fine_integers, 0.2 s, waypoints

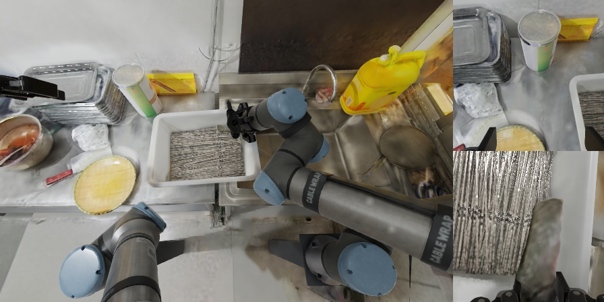R 455 -55 173, 39 29 -87, 86 22 46, 36. L 381 421 427, 49 0 -87, -2 -100 -1, 88. Camera 80 -8 757, 42 0 -91, -1 -100 -1
45464,-5456,17264,17331,23391,7253,3635,38096,42133,42749,-30355,312,-7905,8759

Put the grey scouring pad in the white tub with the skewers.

43994,4084,10827,18191,23101,5861,23,38096,42132,42749,-30355,312,-7906,8760
